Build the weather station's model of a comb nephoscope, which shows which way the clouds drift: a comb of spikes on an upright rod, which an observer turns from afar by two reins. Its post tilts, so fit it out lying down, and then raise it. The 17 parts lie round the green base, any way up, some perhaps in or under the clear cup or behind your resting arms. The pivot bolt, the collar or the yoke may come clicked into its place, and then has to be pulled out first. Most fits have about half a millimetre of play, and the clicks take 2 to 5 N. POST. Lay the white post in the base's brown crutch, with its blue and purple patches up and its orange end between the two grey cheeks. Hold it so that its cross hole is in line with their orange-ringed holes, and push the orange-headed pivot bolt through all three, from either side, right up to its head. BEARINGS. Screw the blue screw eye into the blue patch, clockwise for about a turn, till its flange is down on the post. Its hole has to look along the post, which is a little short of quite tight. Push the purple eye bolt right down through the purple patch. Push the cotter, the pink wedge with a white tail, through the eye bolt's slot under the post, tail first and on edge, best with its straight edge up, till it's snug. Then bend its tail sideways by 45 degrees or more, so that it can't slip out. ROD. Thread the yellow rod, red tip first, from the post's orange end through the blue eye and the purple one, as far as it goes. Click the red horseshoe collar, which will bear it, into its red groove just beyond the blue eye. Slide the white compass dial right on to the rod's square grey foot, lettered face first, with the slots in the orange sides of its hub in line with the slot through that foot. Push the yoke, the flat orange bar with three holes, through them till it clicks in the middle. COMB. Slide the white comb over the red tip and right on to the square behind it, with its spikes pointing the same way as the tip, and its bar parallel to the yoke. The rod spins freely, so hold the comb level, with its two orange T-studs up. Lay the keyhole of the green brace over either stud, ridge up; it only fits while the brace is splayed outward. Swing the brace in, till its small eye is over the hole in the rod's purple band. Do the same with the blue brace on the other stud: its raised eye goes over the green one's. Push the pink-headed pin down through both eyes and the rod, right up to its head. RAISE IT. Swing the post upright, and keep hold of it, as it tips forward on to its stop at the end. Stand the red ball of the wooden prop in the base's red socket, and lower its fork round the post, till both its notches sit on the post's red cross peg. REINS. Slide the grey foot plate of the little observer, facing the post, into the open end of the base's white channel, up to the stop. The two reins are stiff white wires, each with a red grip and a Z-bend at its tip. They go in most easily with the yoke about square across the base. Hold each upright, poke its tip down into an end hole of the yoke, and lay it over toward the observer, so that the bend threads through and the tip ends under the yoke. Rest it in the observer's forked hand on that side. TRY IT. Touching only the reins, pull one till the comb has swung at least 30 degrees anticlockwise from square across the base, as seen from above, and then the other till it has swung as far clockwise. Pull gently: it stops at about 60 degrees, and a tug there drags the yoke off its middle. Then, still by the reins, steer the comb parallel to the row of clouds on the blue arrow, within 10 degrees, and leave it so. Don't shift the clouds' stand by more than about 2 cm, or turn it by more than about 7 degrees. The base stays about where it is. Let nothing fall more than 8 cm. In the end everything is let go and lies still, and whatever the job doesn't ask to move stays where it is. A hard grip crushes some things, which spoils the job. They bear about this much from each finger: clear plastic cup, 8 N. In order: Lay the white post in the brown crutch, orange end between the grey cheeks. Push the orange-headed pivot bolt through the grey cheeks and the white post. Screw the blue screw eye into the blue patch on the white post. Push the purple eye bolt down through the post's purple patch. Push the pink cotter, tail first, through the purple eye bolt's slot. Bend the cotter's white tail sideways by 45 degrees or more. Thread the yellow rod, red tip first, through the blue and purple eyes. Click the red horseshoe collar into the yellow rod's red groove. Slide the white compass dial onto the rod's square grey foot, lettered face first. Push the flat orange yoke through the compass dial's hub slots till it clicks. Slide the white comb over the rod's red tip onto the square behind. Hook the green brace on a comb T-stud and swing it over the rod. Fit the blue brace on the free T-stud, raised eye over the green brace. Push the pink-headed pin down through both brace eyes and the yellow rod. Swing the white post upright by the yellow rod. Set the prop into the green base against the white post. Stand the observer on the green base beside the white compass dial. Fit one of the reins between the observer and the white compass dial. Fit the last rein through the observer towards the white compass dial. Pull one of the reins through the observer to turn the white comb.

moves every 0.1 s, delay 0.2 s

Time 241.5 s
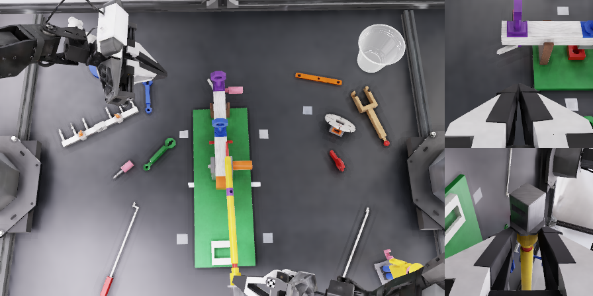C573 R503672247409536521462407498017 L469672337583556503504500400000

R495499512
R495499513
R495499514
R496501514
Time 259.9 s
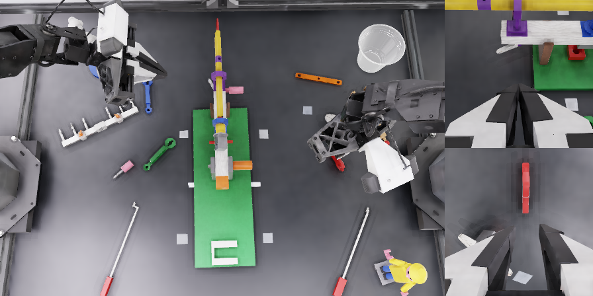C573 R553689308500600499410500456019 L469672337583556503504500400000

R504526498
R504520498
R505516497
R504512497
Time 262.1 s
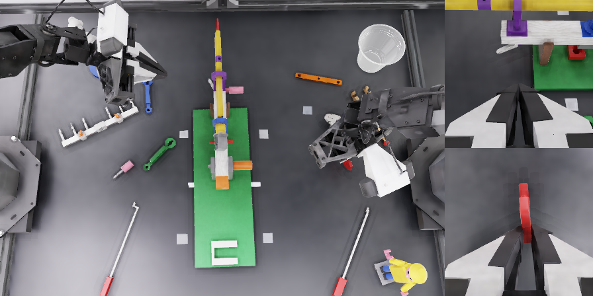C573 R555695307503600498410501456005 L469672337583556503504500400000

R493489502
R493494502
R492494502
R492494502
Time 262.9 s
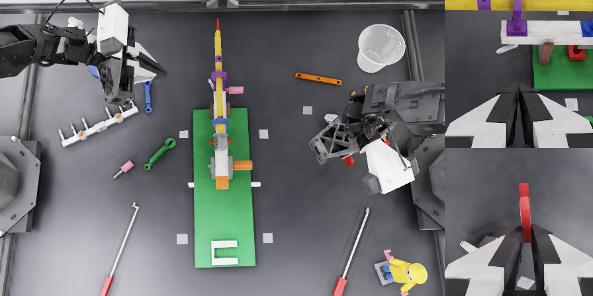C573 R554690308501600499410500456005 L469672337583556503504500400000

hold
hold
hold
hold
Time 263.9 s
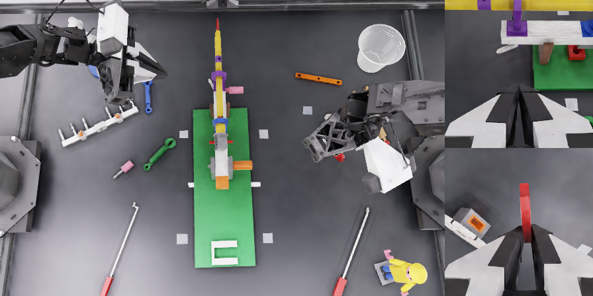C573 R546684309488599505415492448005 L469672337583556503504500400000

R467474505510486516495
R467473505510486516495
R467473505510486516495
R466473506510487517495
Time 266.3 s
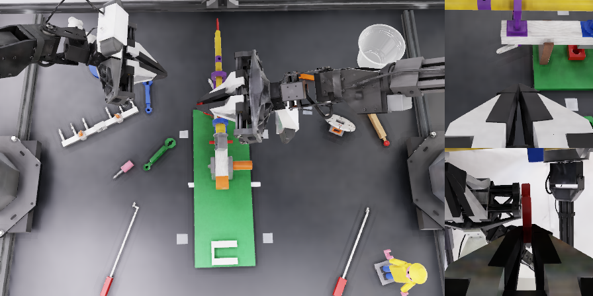C573 R486655316405531500500497400005 L469672337583556503504500400000

R503505502501498502495
R504507503501498502495
R505509502
R505508502
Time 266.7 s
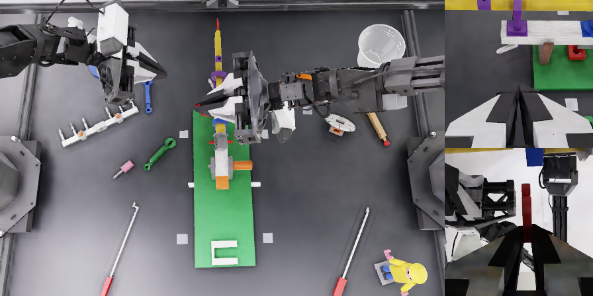C573 R485655316404527497503497400005 L469672337583556503504500400000

R504505502
R504503503
R503503503
R503503503
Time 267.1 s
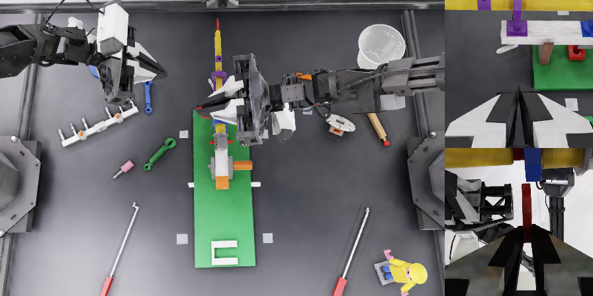C573 R486657315404526495504497400005 L469672337583556503504500400000

R503503503
R503502503
R502501502
hold
hold
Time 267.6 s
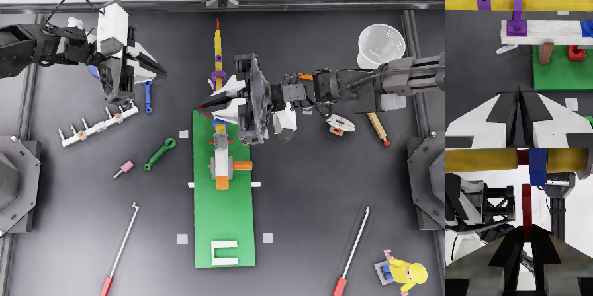C573 R487658316404526496504498400005 L469672337583556503504500400000

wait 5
R499500500501500501496
R499500500502500501496
hold
hold
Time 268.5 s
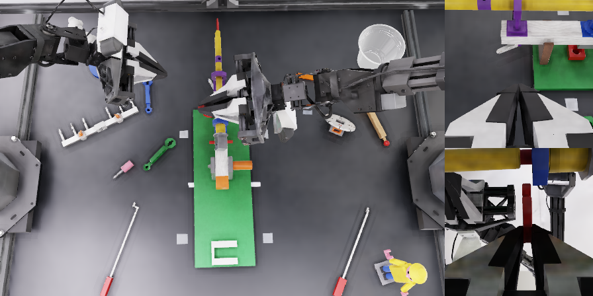C573 R487657316403526496504499400005 L469672337583556503504500400000

hold
hold
hold
hold
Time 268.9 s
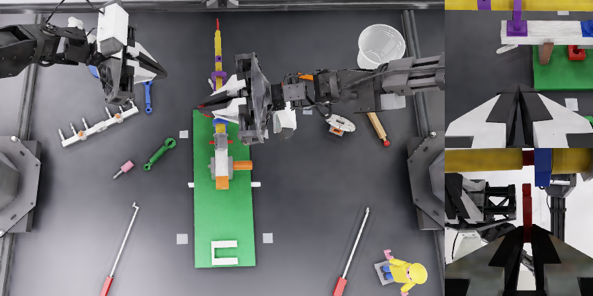C573 R487658316403526496504499400004 L469672337583556503504500400000

hold
R501503501
R503505501
R503506501
R504507501
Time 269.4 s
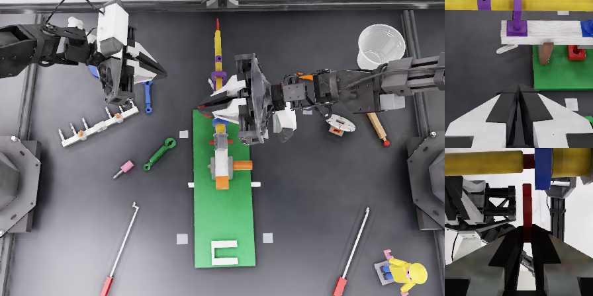C573 R487658316403526496504500400004 L469672337583556503504500400000

R503506500
R503506498
R502503499
R503503500
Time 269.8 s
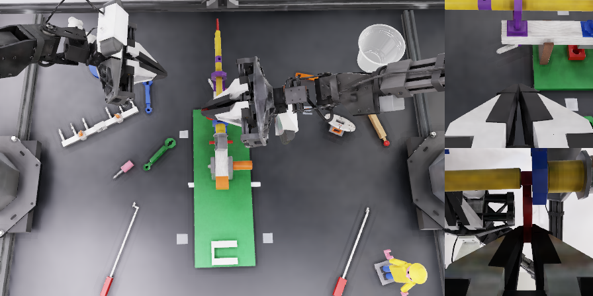C573 R488661316403526496504500400004 L469672337583556503504500400000

R502503500
R502503500
R501503499
R502503500
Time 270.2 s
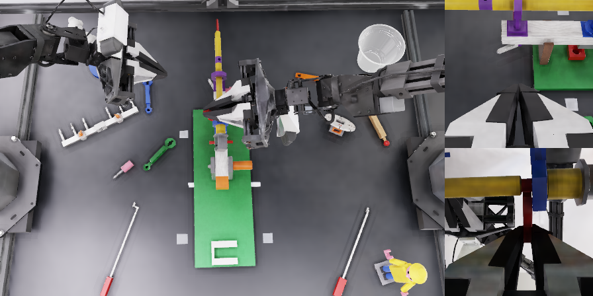C573 R489662316403526496504500400004 L469672337583556503504500400000

hold
hold
R500501501
hold
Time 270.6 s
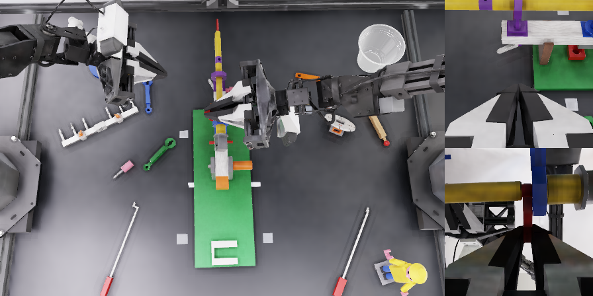C573 R489662316403526496504500400005 L469672337583556503504500400000

R500500501
hold
R500499502
R500499502
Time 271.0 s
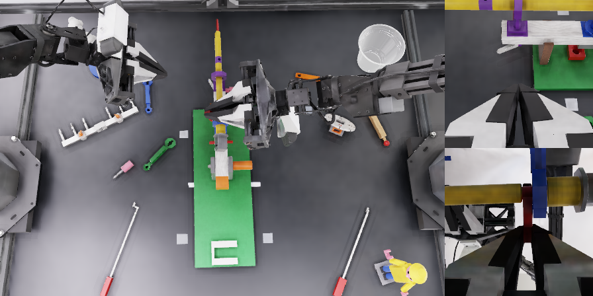C573 R489663316403526496504500400005 L469672337583556503504500400000

R500500501
R501501502
hold
R502502501
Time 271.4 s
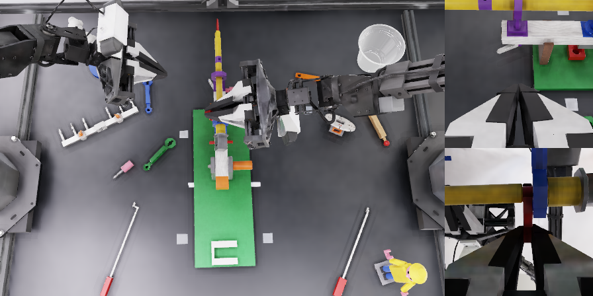C573 R489663316403526496504500400005 L469672337583556503504500400000

R501502500
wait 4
R502503500
R502504501
R503505500
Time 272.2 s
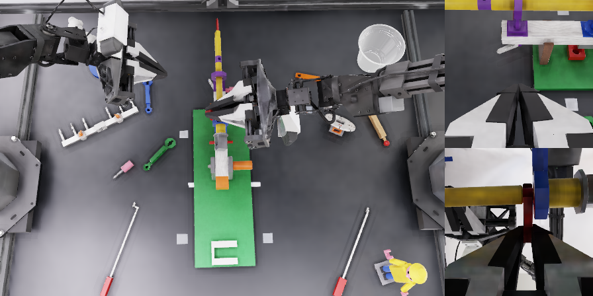C573 R490663316403526496504499400005 L469672337583556503504500400000

R503506501
R503507501
R504508501501500498495
R503507501
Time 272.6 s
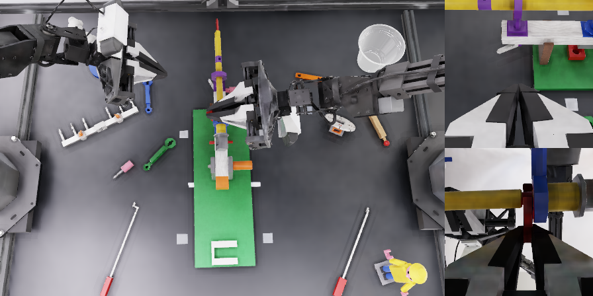C573 R490664316403525496504500400005 L469672337583556503504500400000

R503507501500500498495
R502505501
R502504500
R501502500
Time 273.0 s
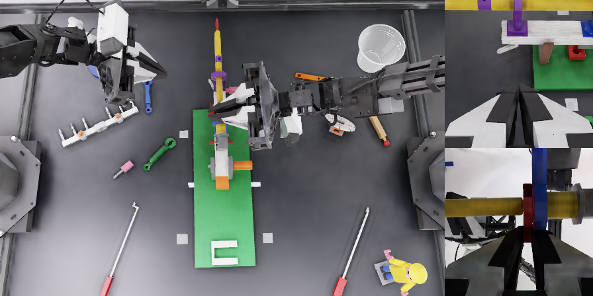C573 R491665316403526496504500400005 L469672337583556503504500400000

R500500500500500499495
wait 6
R499500500500500500514
hold
hold
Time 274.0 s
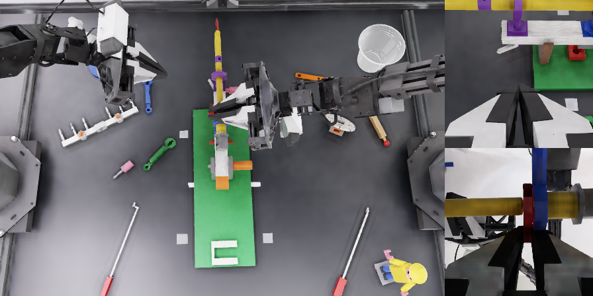C573 R491665316404526496504500400006 L469672337583556503504500400000

R499499499500500501491
R499498499500500501490
R500499500500500501495
hold
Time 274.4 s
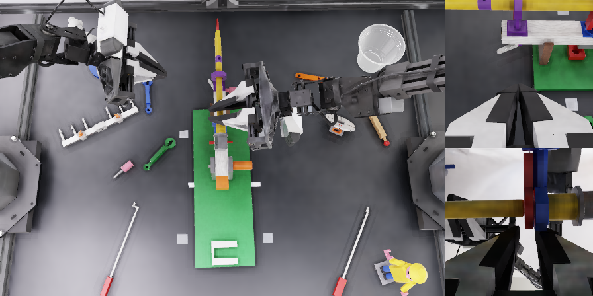C573 R491666316404527496504500400010 L469672337583556503504500400000

hold
hold
R500500499500500500508
R500501500500500500508
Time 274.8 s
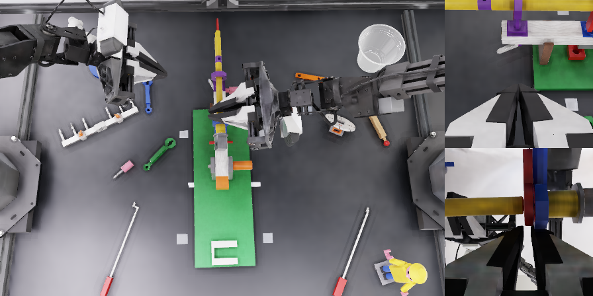C573 R491665316404526496504500400006 L469672337583556503504500400000

R500502500500500500505
hold
hold
hold
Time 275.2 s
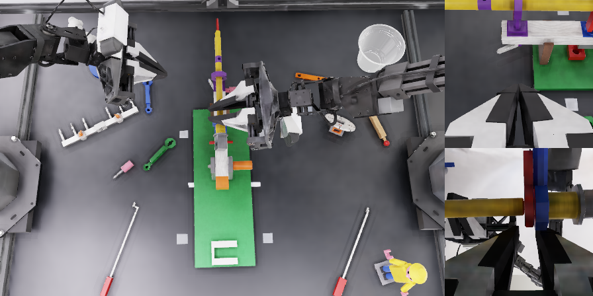C573 R491665316403526496504500400013 L469672337583556503504500400000

R507498500
R513497500
R512495501
R511491502
R510491501
